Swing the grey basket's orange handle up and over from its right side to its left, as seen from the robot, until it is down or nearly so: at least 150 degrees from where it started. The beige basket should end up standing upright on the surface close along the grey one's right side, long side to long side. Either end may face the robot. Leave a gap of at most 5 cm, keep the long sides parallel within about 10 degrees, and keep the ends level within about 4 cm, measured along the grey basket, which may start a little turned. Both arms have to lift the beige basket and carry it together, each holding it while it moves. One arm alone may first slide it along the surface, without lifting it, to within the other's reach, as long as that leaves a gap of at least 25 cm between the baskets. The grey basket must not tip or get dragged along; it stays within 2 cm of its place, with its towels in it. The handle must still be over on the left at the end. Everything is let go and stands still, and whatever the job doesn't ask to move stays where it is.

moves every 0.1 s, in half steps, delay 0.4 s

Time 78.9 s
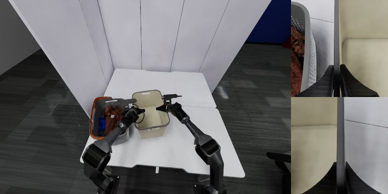C549 R535689386486580559599506515005 L476684379492572569599497514008

R490508515508500499496 L491494511508502499493
R496506515508502501496 L493490511508502499493
R500506514508502499496 L497490512508504499493
R500506514508502499496 L499492512508502499493
R500506516508502499496 L499492512508502499493
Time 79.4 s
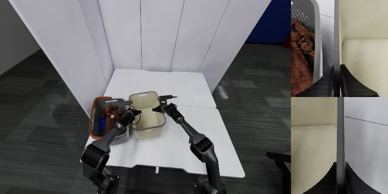C549 R530694387486581558598505517005 L471690379492573567599496516008

R502508514506500499496 L499494512508502499493
R500512514 L499498510506502499493
R501516512 L499500510
R503514510 L499498508
R505512507 L501496508
